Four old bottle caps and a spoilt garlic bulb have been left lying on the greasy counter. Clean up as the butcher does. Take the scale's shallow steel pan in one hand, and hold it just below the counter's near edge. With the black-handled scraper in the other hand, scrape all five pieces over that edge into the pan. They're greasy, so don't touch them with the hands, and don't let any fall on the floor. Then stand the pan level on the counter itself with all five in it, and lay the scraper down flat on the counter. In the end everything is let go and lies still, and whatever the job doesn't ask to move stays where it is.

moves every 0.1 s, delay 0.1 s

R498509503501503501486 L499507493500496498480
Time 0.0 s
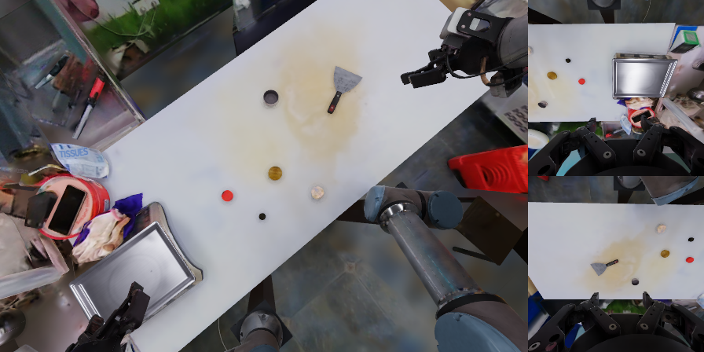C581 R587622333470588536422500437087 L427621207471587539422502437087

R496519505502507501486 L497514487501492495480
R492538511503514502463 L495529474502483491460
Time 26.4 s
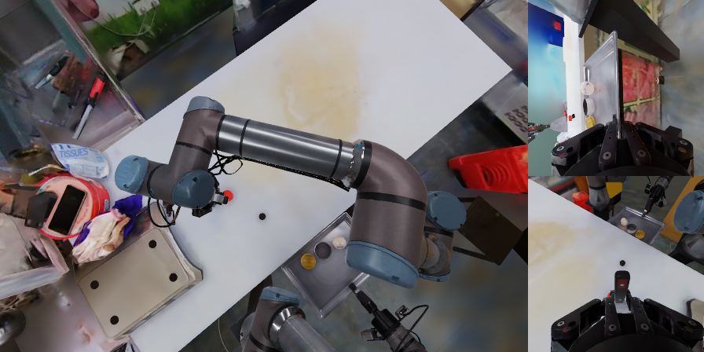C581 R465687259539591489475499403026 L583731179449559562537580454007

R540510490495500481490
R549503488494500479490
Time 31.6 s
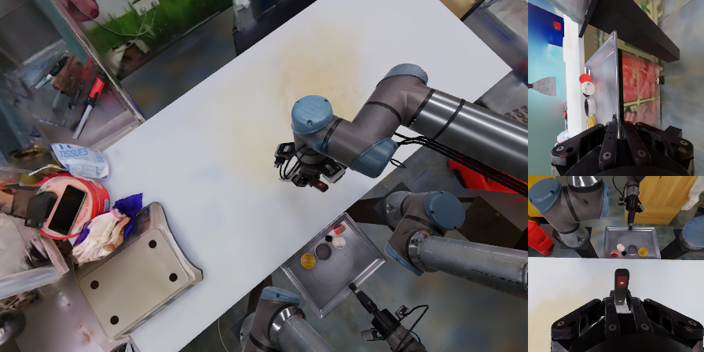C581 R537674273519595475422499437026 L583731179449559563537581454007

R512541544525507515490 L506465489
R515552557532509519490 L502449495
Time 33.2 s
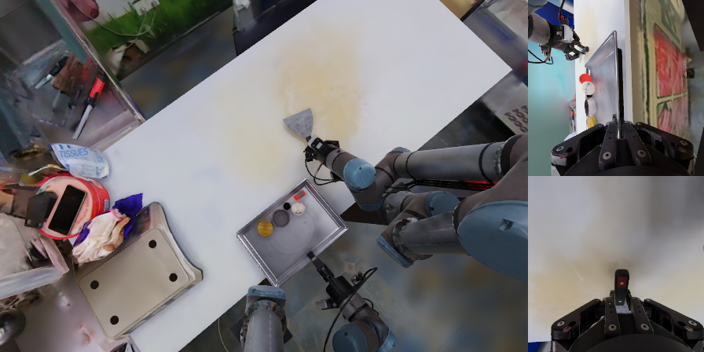C581 R548719315476581553409501459026 L537713215450559563537581454007

R502515500 L449504554
R501508499500500500520 L462510541
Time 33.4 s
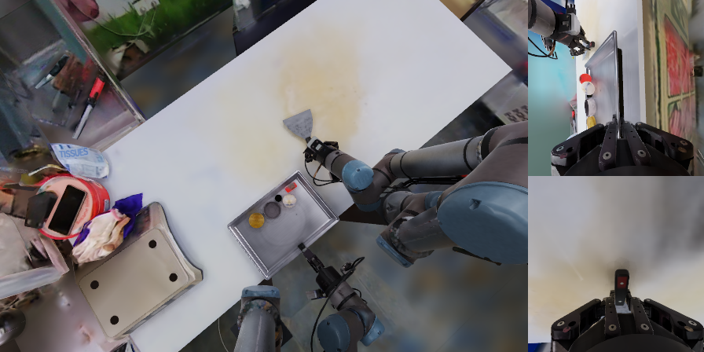C581 R548721315476581554409501459026 L530713222450559564537581454007

R501503499500500500520 L473516529501499501493
R501501499500500500520 L483519518
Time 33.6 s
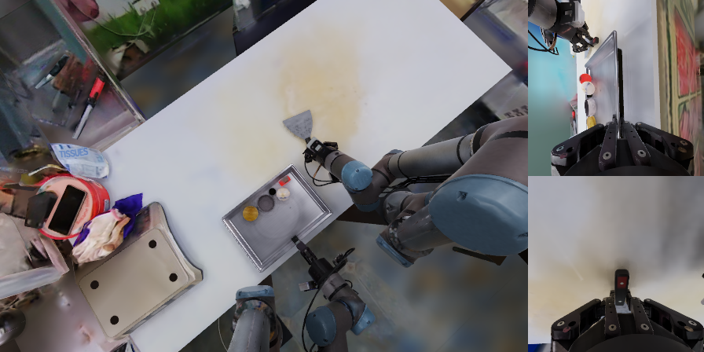C581 R548722315476581554409501459026 L526714227450559564537581454007

R501500499500500500520 L491519510
R501496499500500500517 L495515505
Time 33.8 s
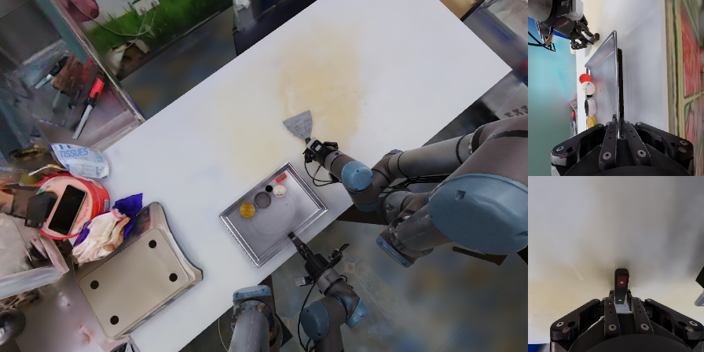C581 R548722315476581554409501459043 L524717229449558564537581455007

R502492498 L497511503
R502480497 L498505502500500500519
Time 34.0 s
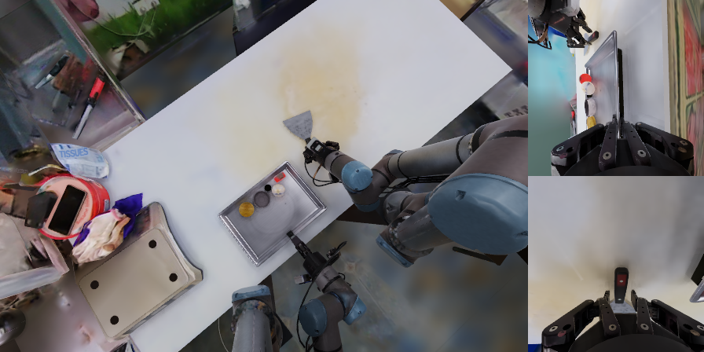C581 R548721315476581554409501459046 L523719229449558564537582455007

R503470495 L498501502500500500519
R504457492 L498498502500500500519
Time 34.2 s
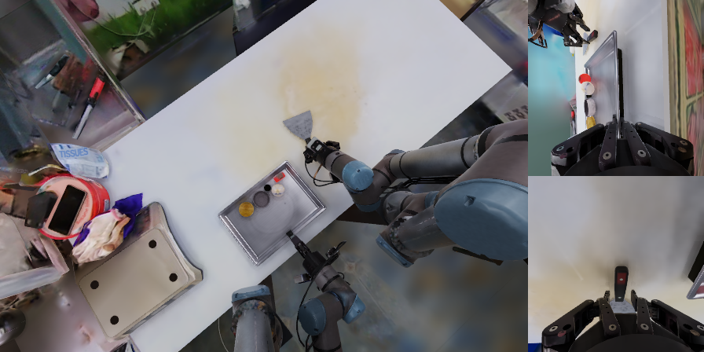C581 R548719315476581554409501459045 L523719230449558564537582455007

R505447489 L498496502500500500519
R506443486 L501494499500500499510
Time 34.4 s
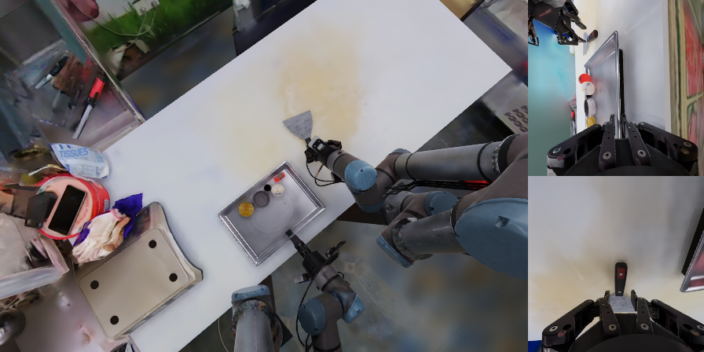C581 R549714314476581554409501459045 L523719230449558564536582455026

R507441486 L504493495
R506450487 L510487488498500497500
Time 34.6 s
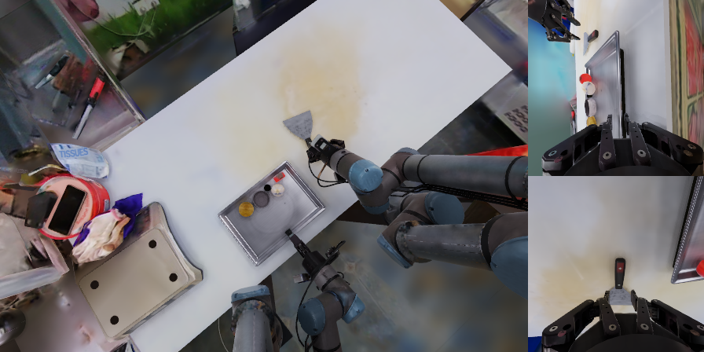C581 R549707313476581554409500459045 L523718230449558564536582455026

R506458489 L516481482496500496500
R504472492 L518469478493500494500
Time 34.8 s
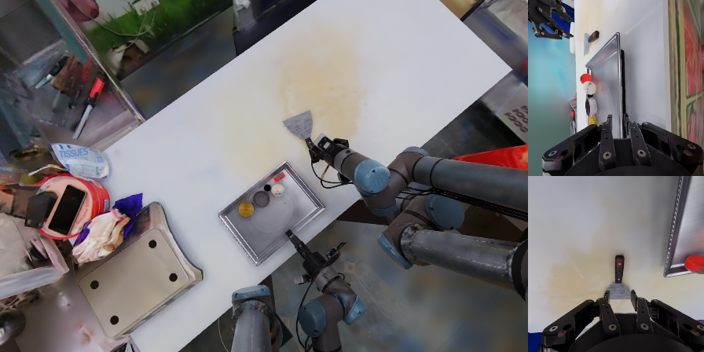C581 R550701311476581554409500459045 L524717228450559563537581454026

R503483495 L519458476491500492500
R502491497 L518451477489500491500
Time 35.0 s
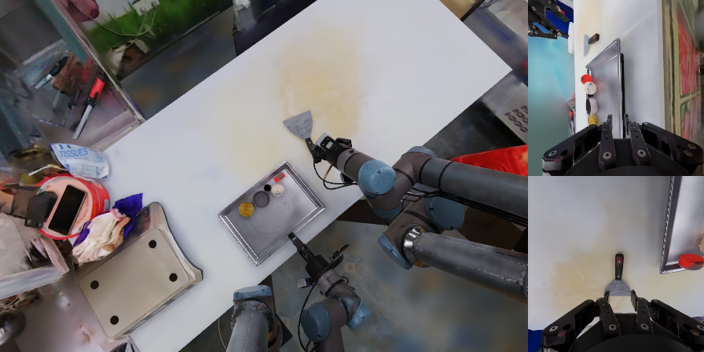C581 R550697310476581554409500459045 L526713226451562561539579452026

R501495498 L516446479488501491500
R501498499 L513452483490501492500
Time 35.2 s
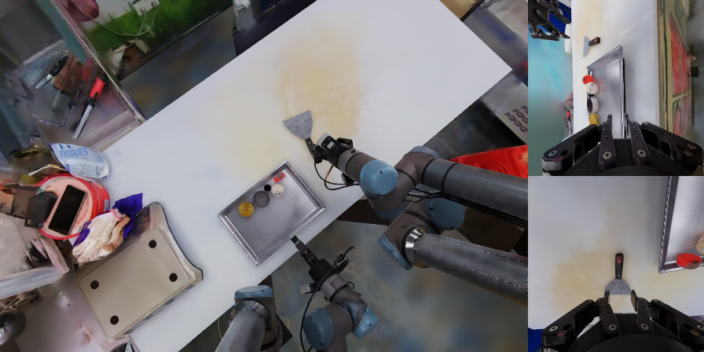C581 R551697310476581554409500459045 L529707223453567558542575449026

L510459487491501493500
L507472491494500495500
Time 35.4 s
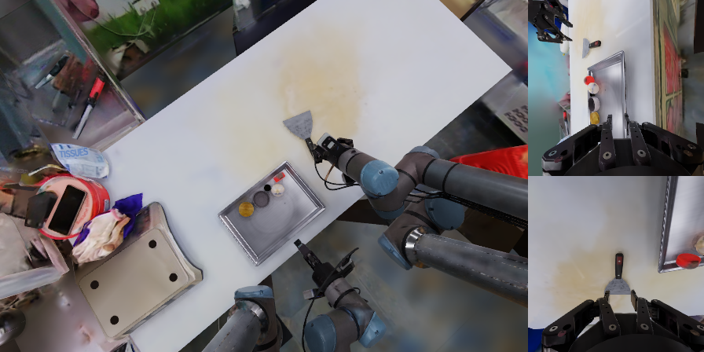C581 R551696310476581554409501459045 L530701221456570556544571445026

L504483495496500497500
L502490497
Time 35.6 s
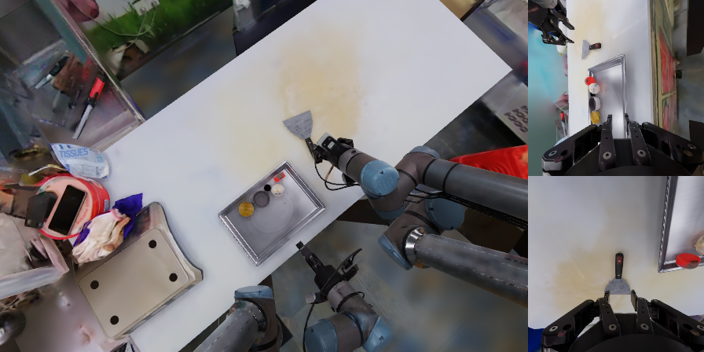C581 R551696310476581554409501459045 L531698220457573554546569443026

L501495499
L501497499
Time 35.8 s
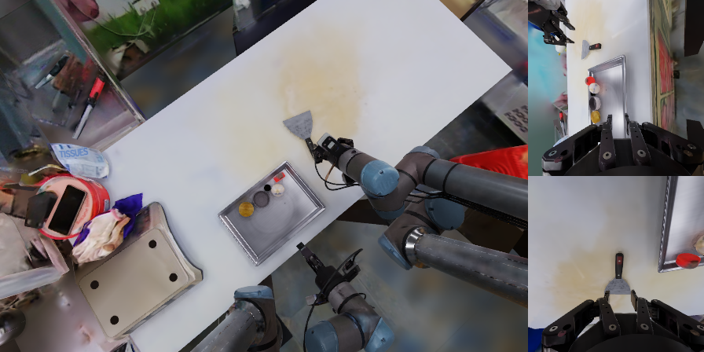C581 R551696310476581554409501459045 L531697220458573553546568443026

hold
hold
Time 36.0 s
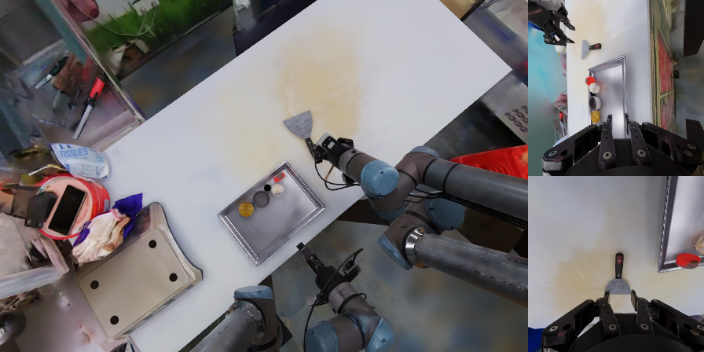C581 R551696310476581554409501459045 L531697220458573553546568443026

hold
hold
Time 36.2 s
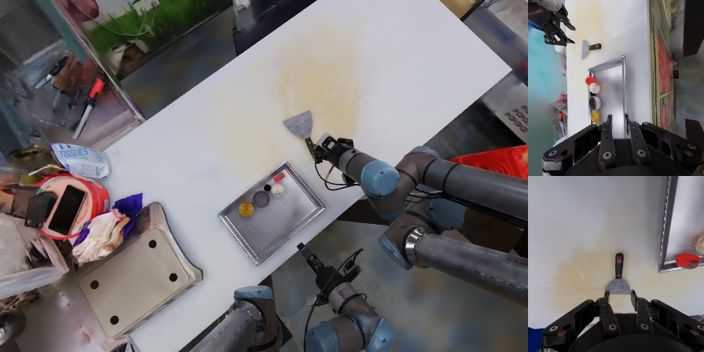C581 R551696310476581554409501459045 L531697220458574553546568443026

hold
hold
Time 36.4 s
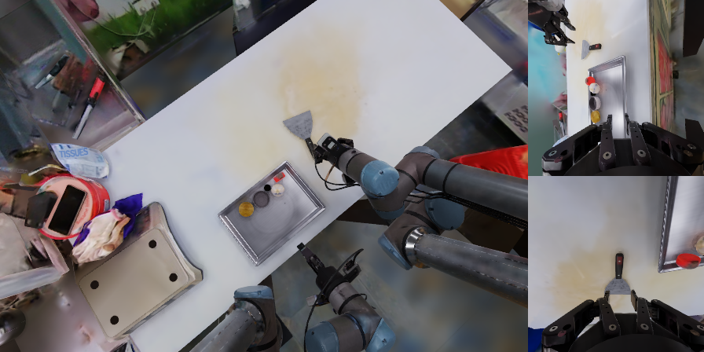C581 R551696310476581554409501459045 L531697220458574553546568443026

hold
hold
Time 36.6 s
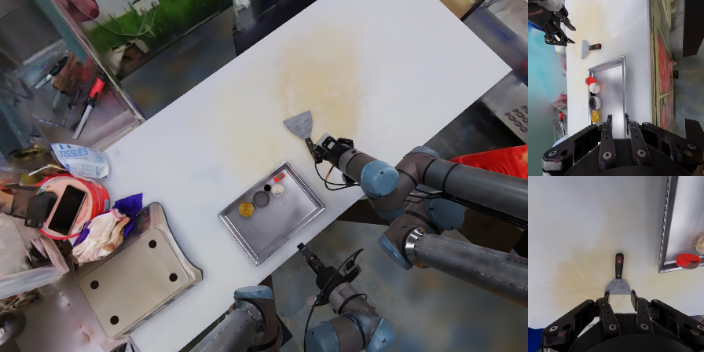C581 R551696310476581554409501459045 L531697220458574553546568443026

hold
hold
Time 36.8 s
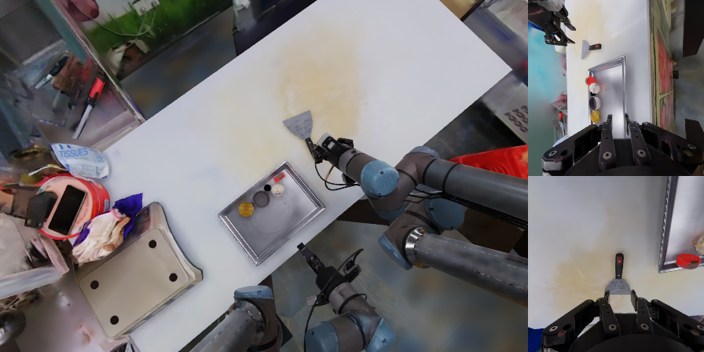C581 R551696310476581554409501459045 L531697220458574553546568443026

hold
hold
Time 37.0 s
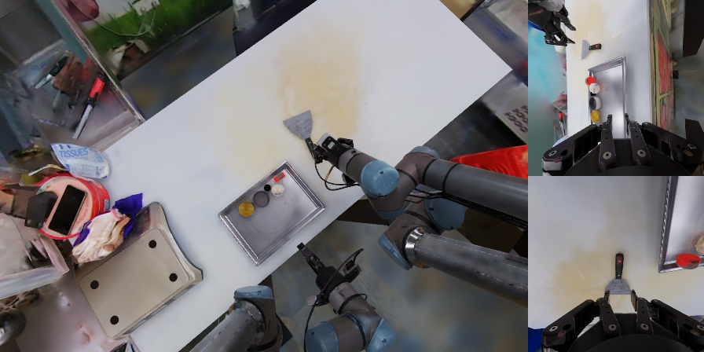C581 R551696310476581554409501459045 L531697220458574553546568443026

hold
hold
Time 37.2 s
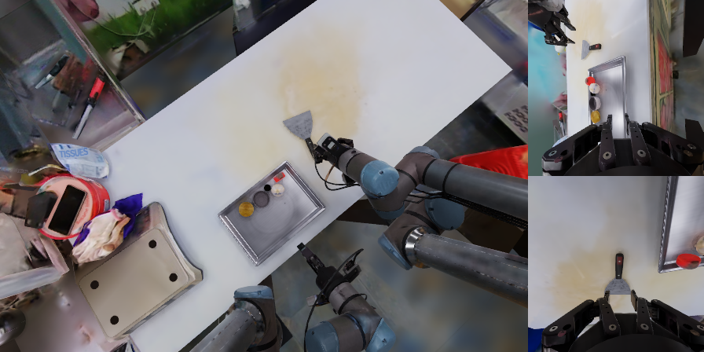C581 R551696310476581554409501459045 L531697220458574553546568443026

done
